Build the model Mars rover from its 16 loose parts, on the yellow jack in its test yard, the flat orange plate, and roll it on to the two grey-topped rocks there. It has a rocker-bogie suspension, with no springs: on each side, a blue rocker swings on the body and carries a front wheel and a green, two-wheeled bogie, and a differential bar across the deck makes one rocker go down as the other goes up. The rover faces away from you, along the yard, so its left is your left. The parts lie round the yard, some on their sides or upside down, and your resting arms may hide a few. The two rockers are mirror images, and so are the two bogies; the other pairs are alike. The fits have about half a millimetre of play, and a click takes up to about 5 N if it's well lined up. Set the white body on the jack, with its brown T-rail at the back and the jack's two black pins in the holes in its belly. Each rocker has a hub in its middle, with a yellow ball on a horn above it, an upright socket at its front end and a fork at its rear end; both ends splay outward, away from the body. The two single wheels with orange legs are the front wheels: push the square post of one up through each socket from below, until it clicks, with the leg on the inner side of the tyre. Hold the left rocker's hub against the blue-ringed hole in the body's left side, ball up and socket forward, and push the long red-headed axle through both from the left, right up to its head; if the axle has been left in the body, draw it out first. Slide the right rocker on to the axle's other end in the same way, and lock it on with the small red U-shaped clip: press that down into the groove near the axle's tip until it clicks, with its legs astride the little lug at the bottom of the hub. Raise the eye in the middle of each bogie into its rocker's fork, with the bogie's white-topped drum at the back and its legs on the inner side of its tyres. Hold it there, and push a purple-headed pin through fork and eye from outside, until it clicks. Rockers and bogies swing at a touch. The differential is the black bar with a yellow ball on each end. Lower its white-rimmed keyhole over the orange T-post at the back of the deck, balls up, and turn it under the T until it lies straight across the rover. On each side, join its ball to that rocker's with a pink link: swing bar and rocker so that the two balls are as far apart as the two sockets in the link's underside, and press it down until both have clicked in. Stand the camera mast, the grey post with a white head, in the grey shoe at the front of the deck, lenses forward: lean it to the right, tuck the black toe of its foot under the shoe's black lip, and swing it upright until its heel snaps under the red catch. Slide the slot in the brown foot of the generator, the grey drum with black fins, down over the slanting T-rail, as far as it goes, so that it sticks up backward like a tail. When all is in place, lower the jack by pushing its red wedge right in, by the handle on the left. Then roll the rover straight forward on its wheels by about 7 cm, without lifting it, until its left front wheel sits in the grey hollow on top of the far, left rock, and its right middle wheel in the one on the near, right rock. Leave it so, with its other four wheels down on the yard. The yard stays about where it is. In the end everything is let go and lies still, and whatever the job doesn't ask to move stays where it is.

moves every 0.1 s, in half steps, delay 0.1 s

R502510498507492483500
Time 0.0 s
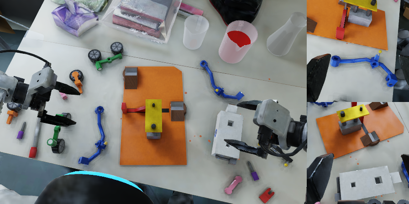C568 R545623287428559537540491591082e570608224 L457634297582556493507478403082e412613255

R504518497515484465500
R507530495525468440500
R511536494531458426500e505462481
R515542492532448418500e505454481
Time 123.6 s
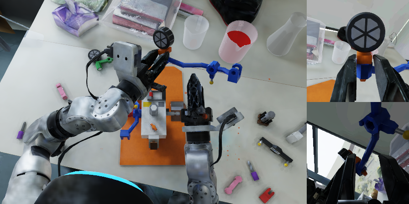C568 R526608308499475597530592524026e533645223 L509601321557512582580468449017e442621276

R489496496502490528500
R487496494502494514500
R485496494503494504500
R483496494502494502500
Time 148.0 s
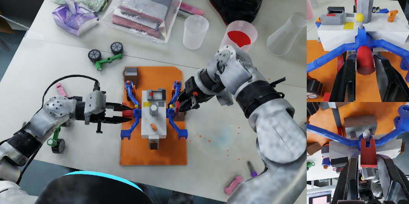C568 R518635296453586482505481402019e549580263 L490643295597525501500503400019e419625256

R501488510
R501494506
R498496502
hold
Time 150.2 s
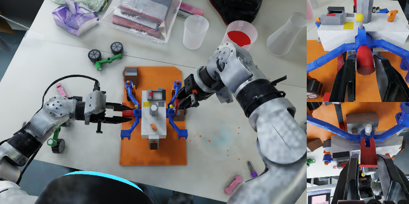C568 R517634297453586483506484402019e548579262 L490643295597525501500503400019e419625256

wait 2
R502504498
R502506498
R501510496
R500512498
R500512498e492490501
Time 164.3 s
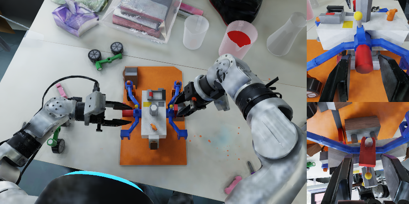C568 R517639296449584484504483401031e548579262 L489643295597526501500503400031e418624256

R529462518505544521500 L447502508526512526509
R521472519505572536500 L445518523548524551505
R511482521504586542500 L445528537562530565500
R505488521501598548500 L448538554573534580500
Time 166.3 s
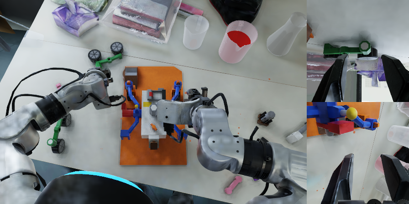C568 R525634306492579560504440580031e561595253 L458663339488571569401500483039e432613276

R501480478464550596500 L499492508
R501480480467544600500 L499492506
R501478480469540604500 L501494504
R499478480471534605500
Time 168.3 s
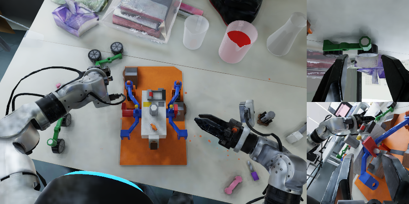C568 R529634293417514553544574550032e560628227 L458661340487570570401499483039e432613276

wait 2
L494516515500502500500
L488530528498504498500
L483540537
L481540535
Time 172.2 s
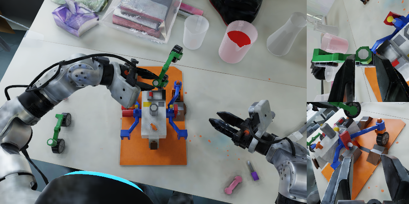C568 R540635295427531561568543560032e564623222 L508625308588548509466573440020e430609276

L608484397424470479490
L586522388431472500489
L564552391436474518490
L547570382444486529490
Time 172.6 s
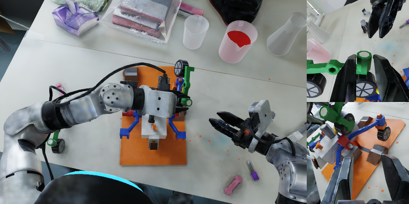C568 R540635295427531561568543560032e564623222 L527623293591540510490543410018e439613279

L537580369449498534490
L517588382462500542490
L511574385472504541490
L505564396481510537490
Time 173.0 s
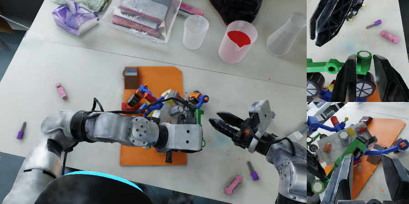C568 R540635294427531561568543560032e564623222 L535635272582558498488515402018e453619279

L498566395481514535490
L492566420486514526490
L487564441487512520490e505510493
L488544472494508511490e492500503
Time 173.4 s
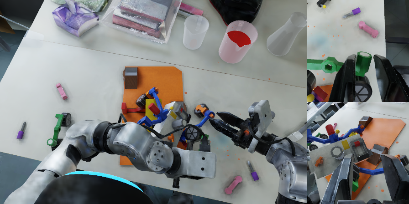C568 R540635294427531561568543560032e564623222 L537644259573568492483506402019e464622276

L488530475493508509490
L489520479493506507490
L489514481495506507490
L489512483495506505490
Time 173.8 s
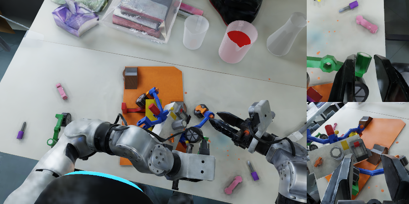C568 R540635294427531561568543560032e564623222 L536647258571570491482505402020e463622276

L489512483495506505490
L491510481495506505490
L491510483495506505490
L499500494496502503490
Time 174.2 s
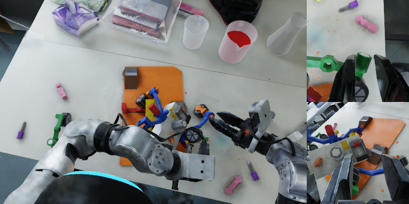C568 R540635294427531561568543560032e564623222 L536647258571570491482505402020e463622276

L509490503500500498490
L513482508
L518474511
L515476508
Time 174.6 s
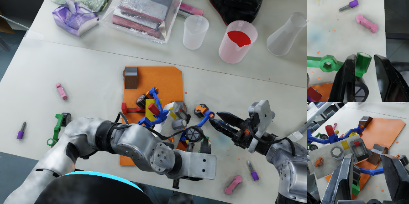C568 R540635294427531561568543560032e564623222 L537646259570571491482505402020e464621277

L508484499
L503492493
L503492493
L505492493
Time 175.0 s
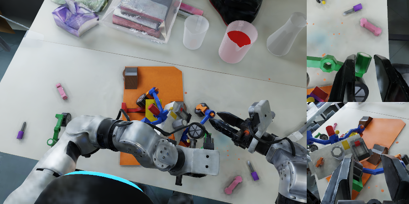C568 R540635294427531561568543560032e564623222 L538645260570571491482505402020e465619277

L505492493
L503492495
L502494498
L502496498
hold
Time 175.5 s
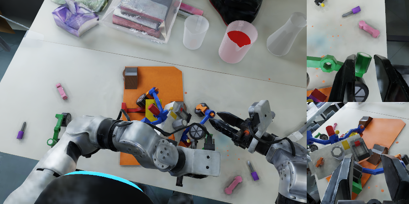C568 R540635294427531561568543560032e564623222 L538644259571570490482505402020e465619277

hold
R518488497 L512480496
R533478493 L525462494
R551468490 L528448498
R555462490 L523446507
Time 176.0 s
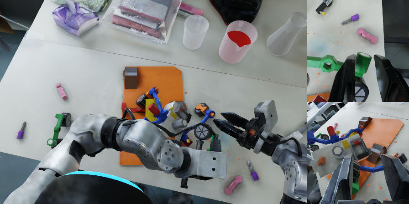C568 R543633294427531561567543560032e565621222 L542639258572569490481506402020e469616277

R557462489 L517442516
R557460489 L513442518e510438515
R551466492 L504446530e496436517
R545470493 L499448535494496501490
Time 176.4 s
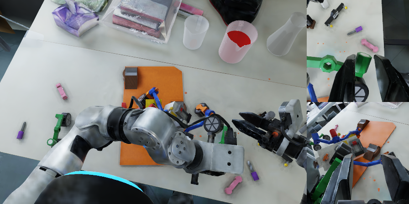C568 R552627292427531561567543560032e568615222 L545628260572569491481507402020e473607279

R528482496 L497458535494496501490
R514492498 L497460535
R504498499e503484495 L496478525
Re503484495 L499490518
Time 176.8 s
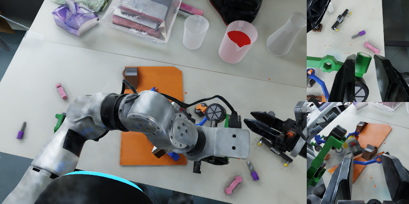C568 R557624291427530561568543560032e569612223 L545621265571569489481504402020e472599281

R500496502 L500498512
L500500512
L500498512
L500498510
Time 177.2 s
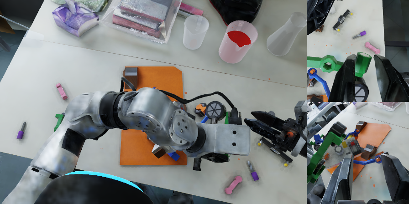C568 R557624291427531561568543560032e569611222 L544620265571569489481504402020e472598281

L499500508
L499500506
hold
hold
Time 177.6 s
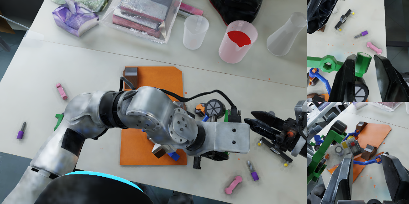C568 R557624291427530561568543560032e569611222 L544620266571569490482504402020e471598281

hold
hold
R498476486497508509495 L509500503517500493490
R494450473494516515495 L517500506534500487490
R480426465484516517500 L523500507549500478490
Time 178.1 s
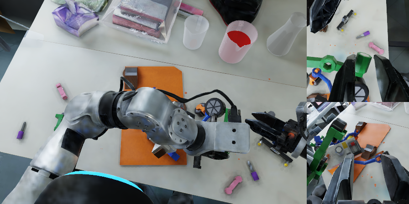C568 R557623290428530563569546556029e569610221 L545620267573568494483510402020e472598281

R468416464478512513500 L525502504553500478490
R463434469473504506500 L521500505545500479490
R464456473472500504500 L517500504538500484490
R478478485482498503500 L511500504523498490490
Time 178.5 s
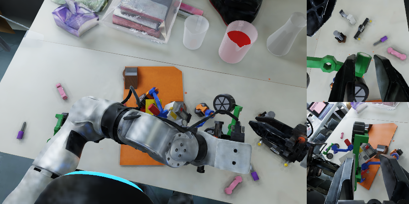C568 R553611284431535563570556545027e570604217 L549620268580559512485538409020e473601280

R489492492492498503500e499478494 L506500501511500494490
Re499488490
R500496500
R500492502
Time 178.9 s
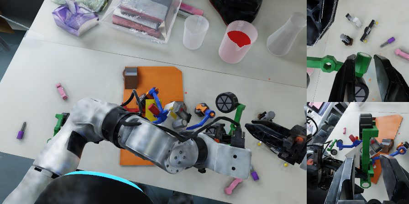C568 R551610282430539560569559542027e570599217 L550620269582555516487545412020e473602280

R502496502
hold
hold
hold
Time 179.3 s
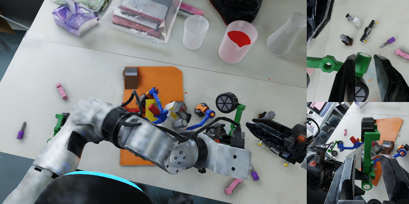C568 R551609283430538561569559543027e570600217 L550620269582555516487545412020e473602280

hold
R488510512
R471518523500502498500
R461522526
R461522522e501498508
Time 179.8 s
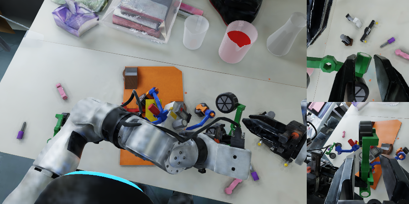C568 R549610286431537562570558542027e570601218 L550620269582555516487545412020e473602280

R475516512e500490502
R487506506
R494500503500498502472
R498500500498498500472
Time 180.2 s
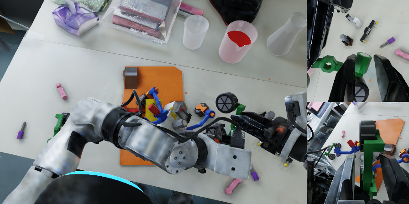C568 R545613288431538561570559541021e570601219 L550620269582555516487545412020e473602280

R498498500500498500486
R500498500500500498491
R500498500500500500491
R500498500500500500491
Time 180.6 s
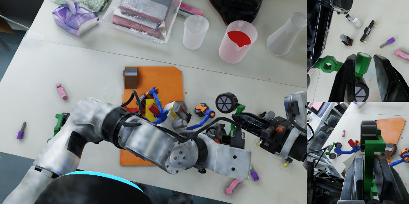C568 R545613288431539561569559542010e570601219 L550620269582555516487545412019e473602280

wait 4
L500500500500500502514
L500500500500500502513
L500500500498500500510
hold
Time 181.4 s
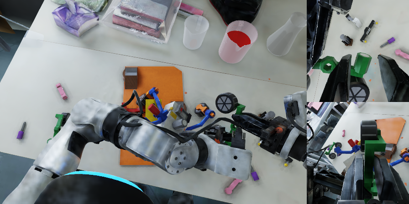C568 R545613288431539561569559542010e570600219 L550620269582555516487546412030e473602280

hold
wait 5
R508524515489504481491 L480488499
R516550528480510465491 L459476496500500498500
R535590543469516444491 L427474513495502495500
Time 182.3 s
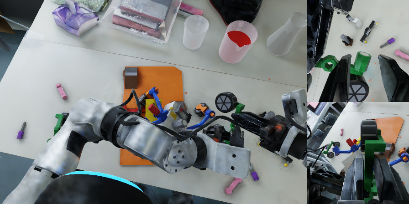C568 R545614289434545560573555540010e570599221 L548619269582554516488545411031e470602281

R548622549462520437491 L409480528493506493500
R561644543455510430491 L394488550491506491500e359512515
R571666528445502427491 L393494553490508489500e346516495
R583656500434490427491 L392496561492504487500
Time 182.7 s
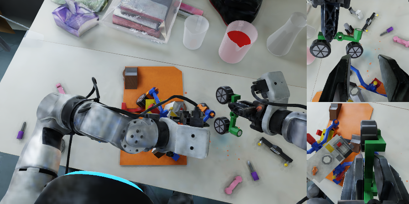C568 R550629299457573553590531530010e569596233 L531617276584553512489538408031e452604283

R586628479431484430491 L395498556494506487500
R579594460430486438491 L396496560498504486500
R567574449431490446491 L394496563500504488500
R552558458452496461491 L392500563504504489500
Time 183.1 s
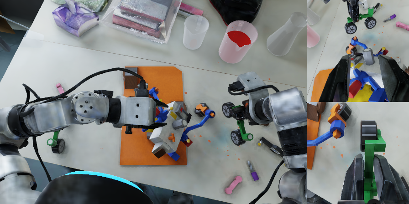C568 R559648298483597519594510533010e564596249 L510619288587549508492531405031e426607274

R540552472470498472491 L390502565507504491500
R525530488487500484491 L388506561511502490500
R512512498496498488491 L388508561513500492500
R510502502499498492491 L399508552513498492500
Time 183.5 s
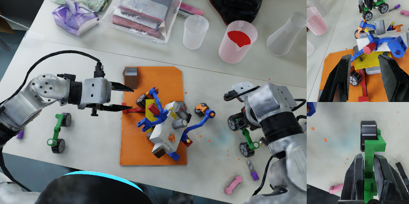C568 R564655293494600501594505533010e561596254 L490622298589545508493531405031e415608263

R509500503501498492491e497488505 L410506548513496494500
R507498505501498494491e495486505 L428504535511496494500
L443504527510496497500
R504502501 L470500515506498497500
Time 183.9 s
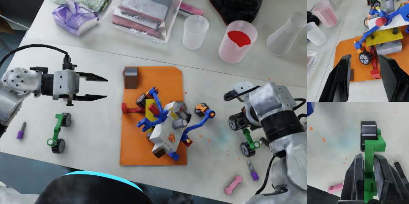C568 R564655293496600501594503533010e560595254 L475624306590541513496537407031e412609258

R504500501 L487498506
R506500501
R504500501
hold
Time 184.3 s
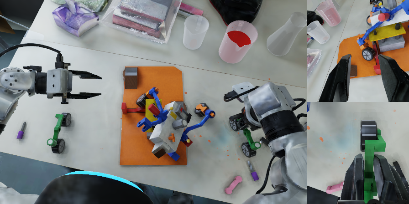C568 R565655293497600501594502533010e560595255 L473624307591540514497538408031e412610258

hold
hold
hold
hold
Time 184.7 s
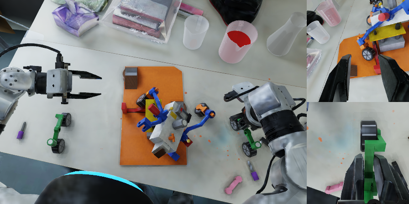C568 R565655293498600501594501534010e560595255 L473624307591540514497538408031e412610258

hold
R500512500498500498491
R502528500
R500526500
R498514500
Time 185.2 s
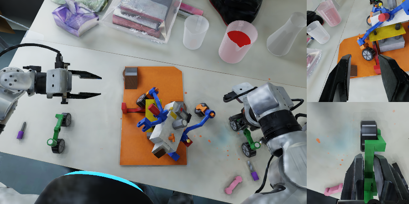C568 R566658293499600500594501533010e560596255 L472624307591540514497538408031e412610258

R496504503
R496504501
R496504499
R496504499
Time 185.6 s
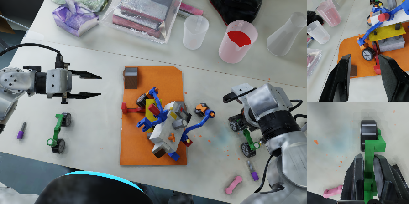C568 R566658293499600501594501533010e560597255 L472624307591540514497538408031e412610258

R496504499
hold
R498502498
R497502496
R497502496
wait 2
R500502498500498500515
R500502498500498500515
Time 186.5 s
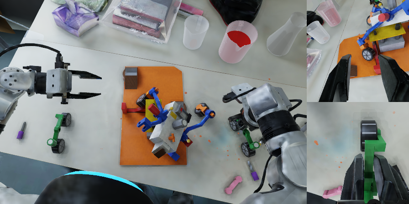C568 R566658293499600501594501533011e560597255 L472624307591540514497538408031e412610258

R502500500500500500512
R505494507
R503494506
R503496504
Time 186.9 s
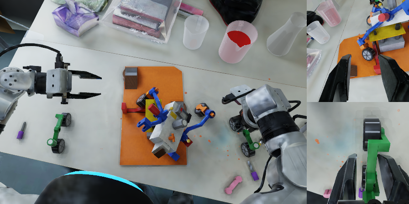C568 R565659292498600500594502534024e560597255 L472624307591540514497538408031e412610258

hold
hold
hold
hold
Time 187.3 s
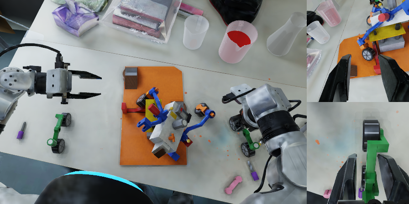C568 R565659293498600500594502534024e560597255 L472624307591540514497538408031e412610258

hold
R500480500500498500500
R498460498
R484450500507474503516
R474454500513452506516
R454460503524422509509
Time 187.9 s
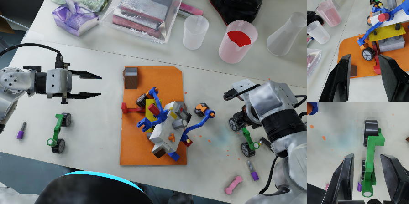C568 R564652294497600504591502541034e561593253 L472624307591540514497538408031e412610258

R434466506530404512500
R422466506534392509500
R416466507538388508500
R415466503539388504500
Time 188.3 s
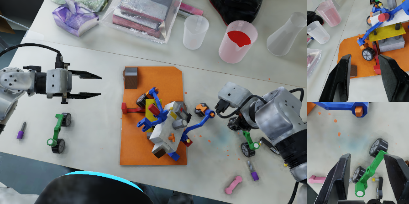C568 R554644294485597517558495581039e566588243 L472624307591540514497538408031e412610258

R413464501543388502500
R411462499544390499500
R412462495546390499500
R413468489546392499500
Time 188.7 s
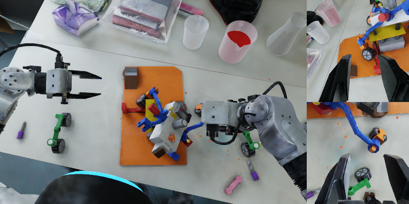C568 R539638294469592525498473596039e568586237 L472624307591540514497538408031e412610258

R417472484546394499500
R426484479540406498500
R436494477536418497500
R450504477526436498500
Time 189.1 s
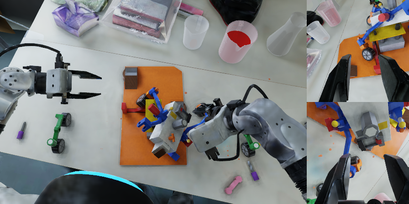C568 R525634290455585526447451569039e568587236 L472624307591540514497538408031e412610258

R461508482518450497500
R478506489508472499500
R487502496504488501500e501514504
R496500499e502512500
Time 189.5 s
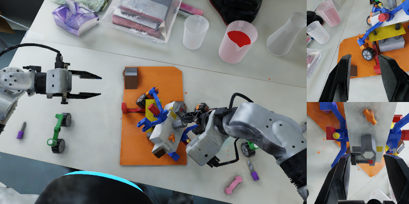C568 R520635287450584521430447548039e568588238 L472624307591540514497538408031e412610258

R494498501
R494494503
R496498501
hold
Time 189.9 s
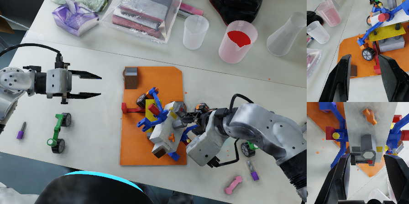C568 R520635287450584522430446547039e568589238 L472624307591540514497538408031e412610258

hold
hold
hold
R489518506
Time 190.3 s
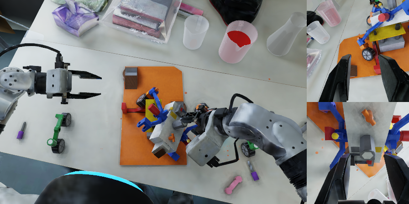C568 R519635287449583522430445547039e568590238 L472624307591540514497538408031e412610258

R480536513499500504500
R478544517
R484544517
R494526511
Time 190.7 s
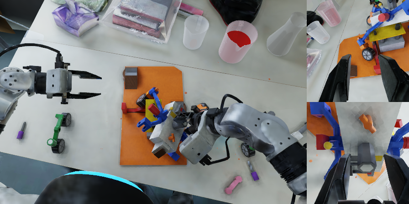C568 R515640288447582520432444547039e567593241 L472624307591540514497538408031e412610258

R499514506
R505504503502500498470
R504504501502500500470
R502504502502500500481
